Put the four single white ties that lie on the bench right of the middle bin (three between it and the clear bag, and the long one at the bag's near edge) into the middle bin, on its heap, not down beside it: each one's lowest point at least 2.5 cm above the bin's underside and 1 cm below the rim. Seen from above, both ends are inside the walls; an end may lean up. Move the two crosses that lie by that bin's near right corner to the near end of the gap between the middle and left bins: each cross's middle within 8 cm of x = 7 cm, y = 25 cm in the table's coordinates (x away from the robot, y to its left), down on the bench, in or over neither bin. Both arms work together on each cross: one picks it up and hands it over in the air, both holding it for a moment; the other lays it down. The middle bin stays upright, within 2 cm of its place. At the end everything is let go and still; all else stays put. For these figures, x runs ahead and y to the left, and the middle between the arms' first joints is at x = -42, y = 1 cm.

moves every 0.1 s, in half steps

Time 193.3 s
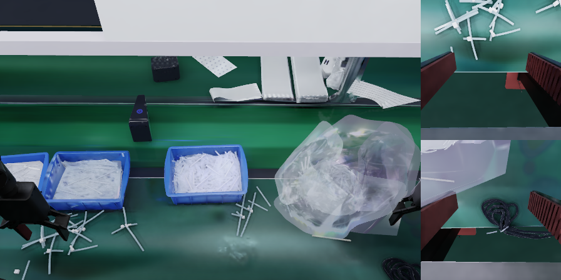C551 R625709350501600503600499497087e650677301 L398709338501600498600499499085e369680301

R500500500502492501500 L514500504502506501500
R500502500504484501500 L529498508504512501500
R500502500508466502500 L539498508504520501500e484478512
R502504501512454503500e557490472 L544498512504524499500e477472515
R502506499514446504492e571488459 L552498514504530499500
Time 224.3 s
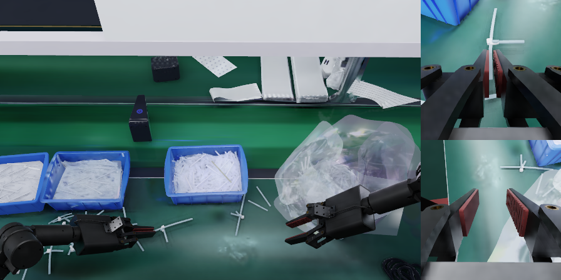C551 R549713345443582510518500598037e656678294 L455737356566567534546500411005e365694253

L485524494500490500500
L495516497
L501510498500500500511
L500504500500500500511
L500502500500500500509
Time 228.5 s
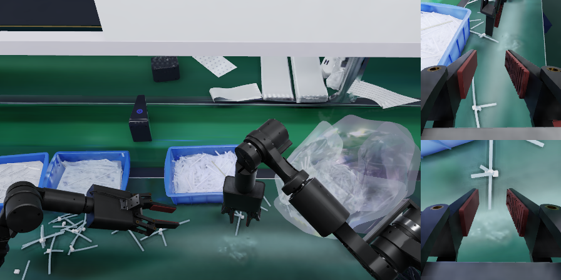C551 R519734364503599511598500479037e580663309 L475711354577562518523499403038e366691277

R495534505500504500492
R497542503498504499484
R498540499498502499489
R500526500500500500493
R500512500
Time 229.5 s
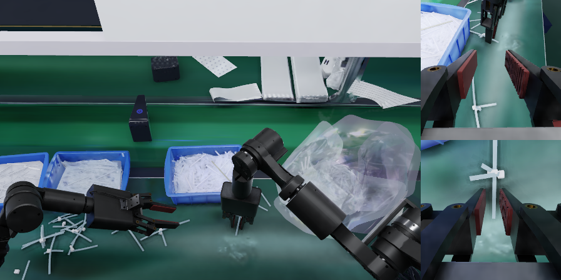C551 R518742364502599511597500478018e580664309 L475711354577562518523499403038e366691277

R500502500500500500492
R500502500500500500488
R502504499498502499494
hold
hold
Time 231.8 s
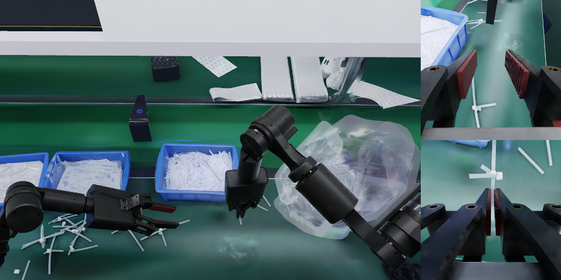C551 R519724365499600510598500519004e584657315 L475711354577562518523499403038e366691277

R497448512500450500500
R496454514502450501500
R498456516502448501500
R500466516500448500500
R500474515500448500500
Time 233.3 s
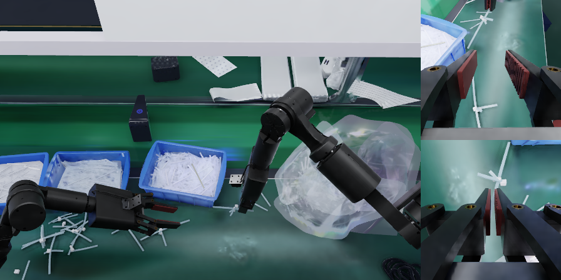C551 R520719364490599502515499599005e594650321 L477712355577562516520500402038e368690280

R494524484500460500500 L563512512498518508494
R496524484500464500500 L580516517497518512494
R495520488500470500500 L561520512500514508495
R496516491500478500500 L533528507501506504500
R497508495500488500500 L512520503
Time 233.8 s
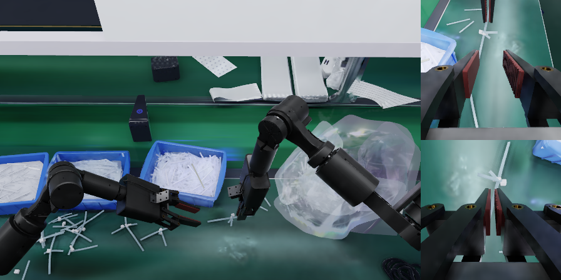C551 R519723362489599500488499599005e595651321 L489717357574567507510500400032e377689293

L504506499
hold
hold
R507514498
R516528496
R520542495
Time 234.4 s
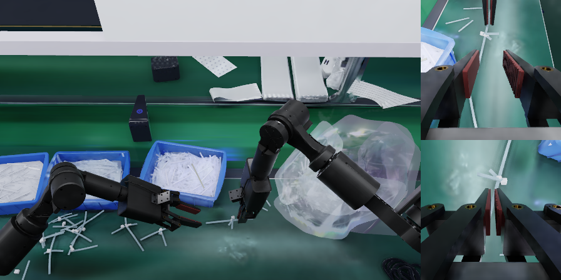C551 R520726361489599500487499599005e596653321 L489717357574567507510500400032e377689293

R522550495
R518546496
R513540497
R508532500
R506528500
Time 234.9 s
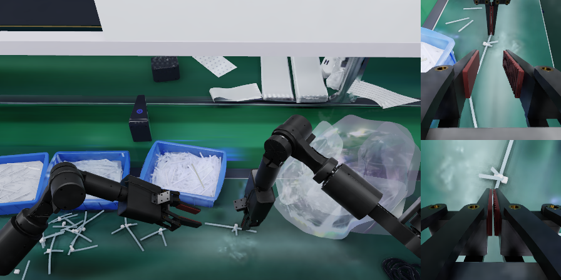C551 R523737360489599499487499599002e600659319 L489717357574567507510500400032e377689293

R504514501498502499522
R502506501498502499522
R500500500500500500517
R500500500500500500505
hold
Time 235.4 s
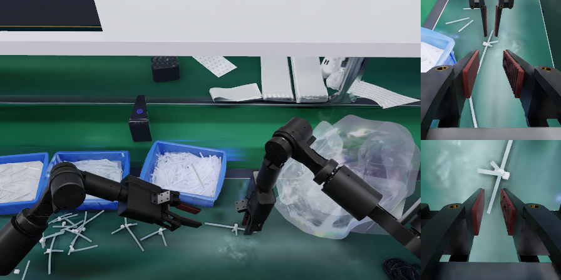C551 R524739360490599498488500599022e600659319 L489717357574567507510500400032e377689293

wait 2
R500496500500506500506
R499492502500514500506
R499488502500524500513
R501484502500532500511
R501486502500526500512
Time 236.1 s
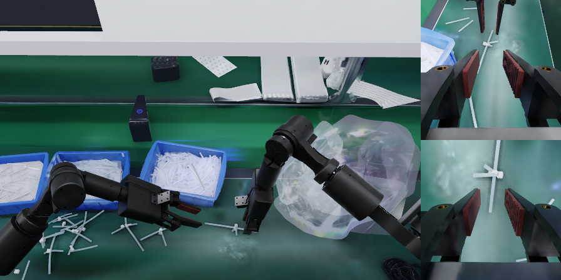C551 R524736361490599500505500600033e600659319 L489717357574567507510500400032e377689293

R499490502500516500507
R499496502500508500505
hold
hold
hold
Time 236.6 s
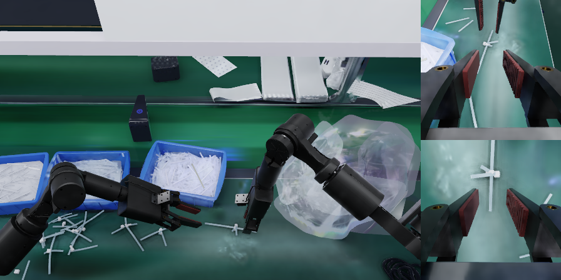C551 R524735361490599501512500599037e600660318 L489717357574567507510500400032e377689293

R499514498500504500492
R497526495500508500492
R497532495500504500484
R499532498500500500489
R501522498500500500493
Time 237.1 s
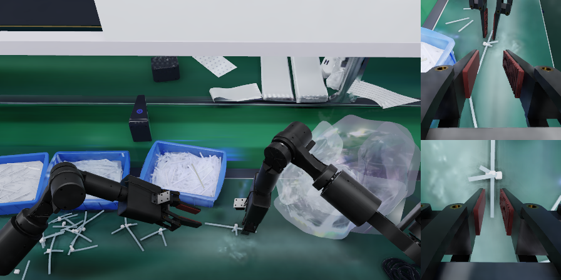C551 R524741361489599502516500599019e600662317 L489717357574567507510500400032e377689293

R501510498
R500504500
R500504500
R500506500
R500506500
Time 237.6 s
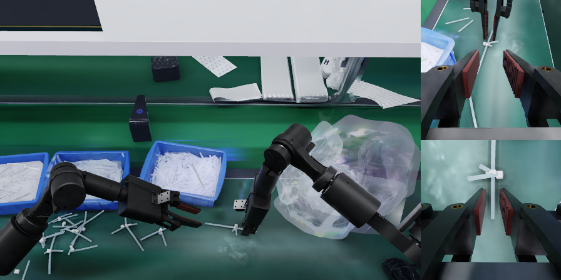C551 R524742361489599502516500599018e600663317 L489717357574567507510500400032e377689293

R500504500501500498492
R500504500501500498492
R500502500500500500488
R505506497500500500495
hold
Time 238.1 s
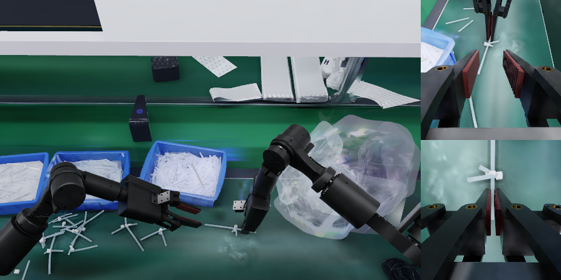C551 R523742360489599502515500599004e600663317 L489717357574567507510500400032e377689293

hold
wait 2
R499490502
R499476502
R496462501500494500500
R491454502500488500500
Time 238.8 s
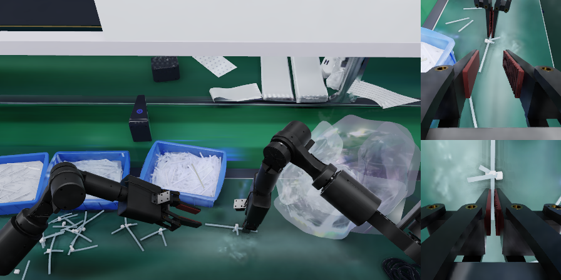C551 R523738360490600501513500599004e600661318 L489717357574567507510500400032e377689293

R482436504500472500500
R476424506500460500500
R478438506500470500500
R484458504500480500500
R491478502502490501500
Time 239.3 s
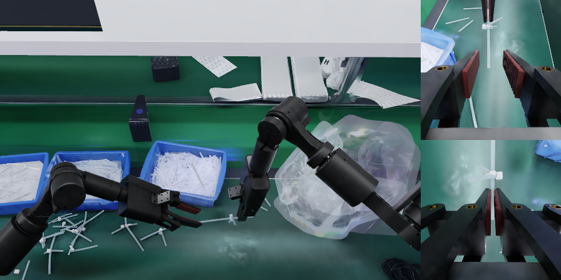C551 R519724361490599499488500599004e595651321 L489717357574567507510500400032e377689293

R498494501
hold
hold
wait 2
L508508502
L514514504
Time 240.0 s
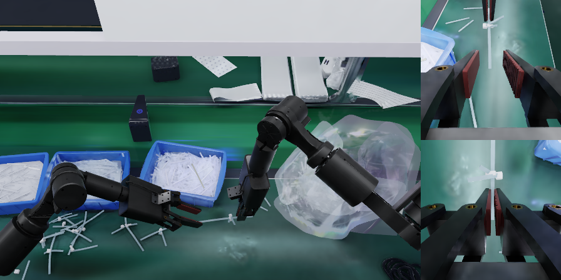C551 R519723361490599500487499599004e595651321 L490718357574567507510500400032e378689293

L524524504500498500492
L531530506500496500492
L528528505500496500486
L522522504500496500492
L510510501500498500487
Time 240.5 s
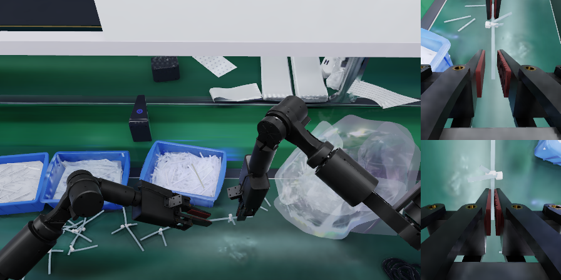C551 R519723361490599500487499599004e595651321 L496724359574567510513500401014e382691292

L502502499498500499490
L500502500500500500494
hold
hold
hold
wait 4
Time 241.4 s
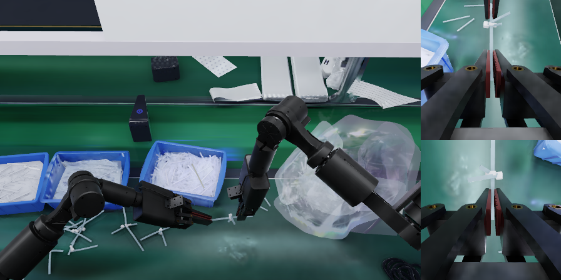C551 R519723362490599500487499599004e595651321 L497724359574567509512500401003e382691292

R501500498498500499518
R500500500500500500518
R500500500500500500515
hold
hold
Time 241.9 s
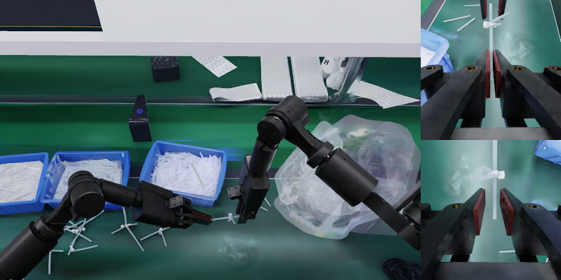C551 R519723361490599499487499599020e595651321 L497724359574567510513500401003e382691292

hold
hold
R504488501
R508476502
R505484503499506504500 L485502500498502499500
R502496507498512506500 L469506500498504499500
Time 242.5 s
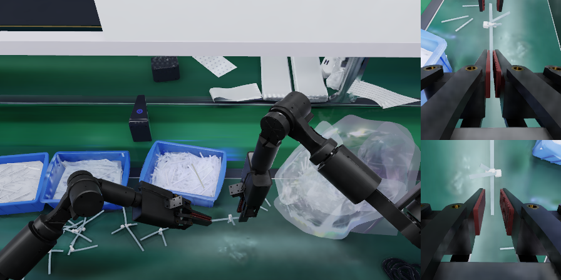C551 R520721361489599499490500599020e596651322 L495725359574567508511500401003e381691290

R502504507500520508500 L435512497500506500500
R500506506499526510500 L407516490500508500500
R502508507500532515506 L388520487498486501500
R502508507502538517506 L382518485498462501500
R504510507505542522509 L381520495500464500500
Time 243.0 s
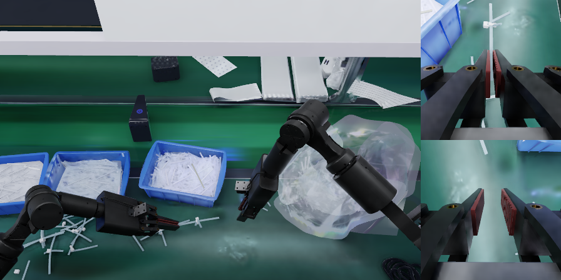C551 R519722363477597505520500598024e606660319 L471729356572567516523499403003e367691277

R504512509508544525507 L383520512500472500500
R508516508511546528508 L409532524499482502500
R511516507515548531506 L436544524499494502500
R515520506522548533508 L463542515
R515522506526550534506e567598394 L481534509
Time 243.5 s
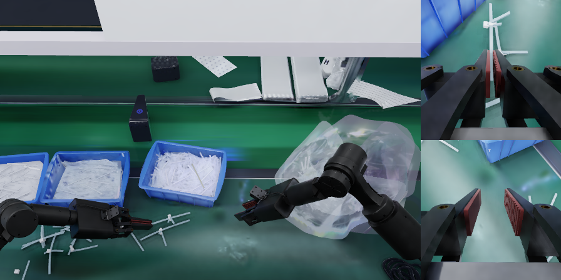C551 R521725366458585533562500579033e624680304 L453737361570568524533500405003e360690266

R519522505529548530507e555592378 L495524503
R521522506532546529505 L498516501
R519518505531536523505 L500508500500500500513
R520522503526526517500 L500506500500500500513
R519518507525522515500 L500504500500500500510
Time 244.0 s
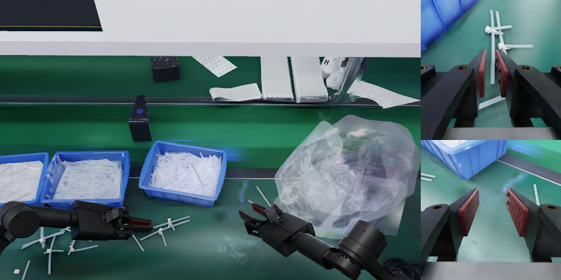C551 R526729370459561568585499552037e632698274 L453740362570567524533499406013e361690265

R520516509525522515500
R527516515526518513500
R532518519526512511500e515512421
R535518524522506510500e524502442
R537518526521502508500
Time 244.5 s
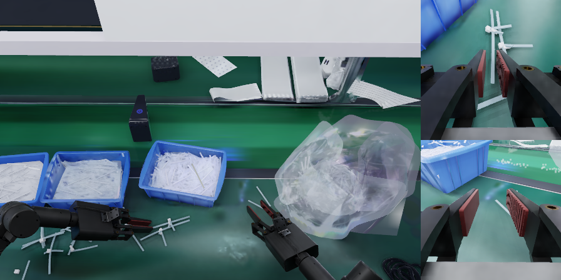C551 R531731374461540583591500542037e634702254 L453740362570567524533499406014e361690265

R544522545522496510500
R548528560523492508500
R536528553515494504500
R515524539508496502500
R505512520
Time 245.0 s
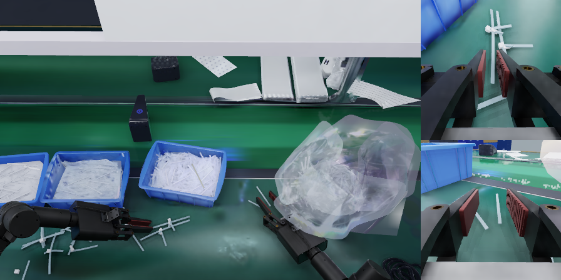C551 R539737386455525586589500546037e637702251 L453740362570567524533499406014e361690265

R500502506
hold
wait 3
L500486500
L500470500
L514458495501498504507
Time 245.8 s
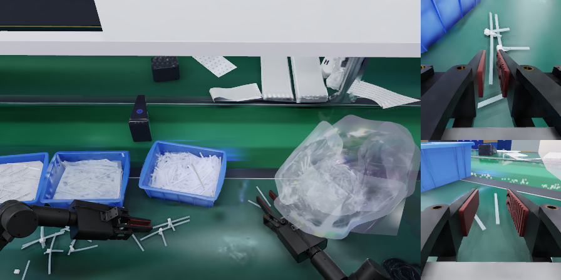C551 R539737386455524586589500546037e637702252 L453737361569568524534499406014e361690268

L527452491498496508507
L545442504499512512515
L553438518498526514513
L550440538498534514515
L546448545501538513510
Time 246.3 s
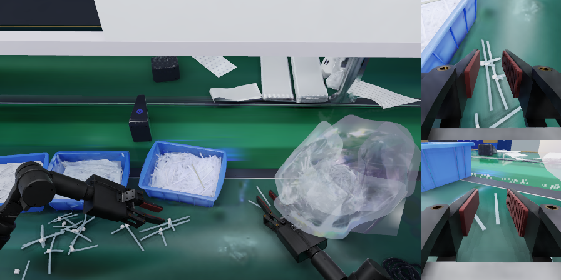C551 R539737386455524586589500546037e637702252 L464724364564576510517499401031e366683291

L541454550501536511508
L540458552500536508505
L544462561499536504500
L549464573499534502500
L539482556500520500500
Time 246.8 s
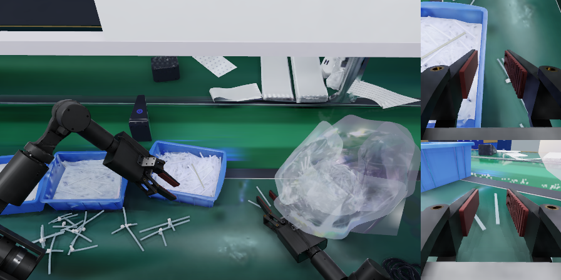C551 R539737386455524586589500546037e637702252 L472717377560579491486500401035e382669318

L524500533498508499500
L509508513
L503502505
hold
hold
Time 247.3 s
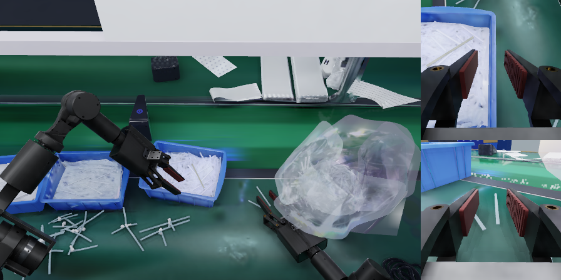C551 R539737386455524586589500546037e637702252 L475717382560579489482499402035e388666322

hold
L502510499
L505518497
L505528495500500500495
L506536493500500500495
L505534495500500500495
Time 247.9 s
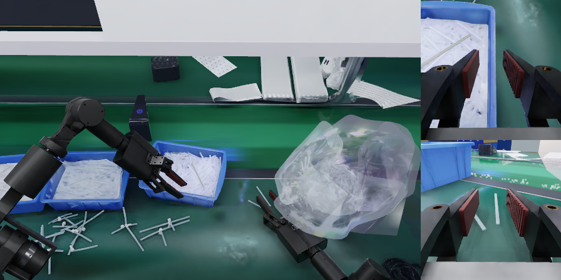C551 R539737386455524586589500546037e637702252 L477722381560579489482500402031e389668321

L505528495500500500492
L502514499500500500492
L501504498500500500492
L500500500500500500492
L500502500500500500492
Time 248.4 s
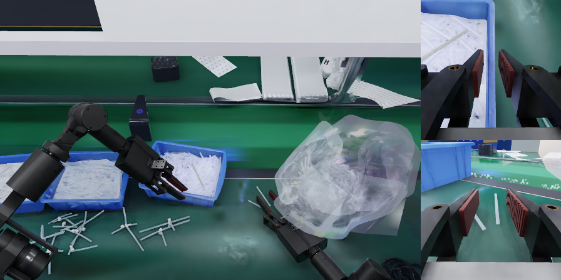C551 R539737386455524586589500546037e637702252 L477725380560579489482500402017e389669320

L500500500500500500492
L500500500500500500494
L500500500500500500494
L500500500500500500495
hold
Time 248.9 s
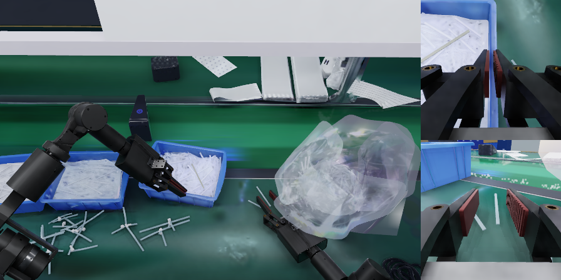C551 R539737386455524586589500546037e637702252 L478725381561579489482501402005e389669320

hold
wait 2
L510500501500496500500
L521500499500494500500
L531502500500492500500
L537502500500490500500
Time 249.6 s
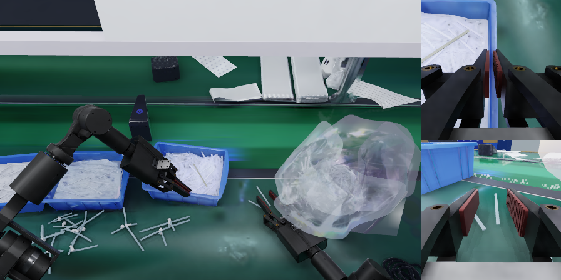C551 R539737386455524586589500546037e637702252 L482725381561579492487500401005e390671319

L540500498500490500507
L537500500501490498500
L537502500502490499500
L537500500502490501500
L535502499500492500500
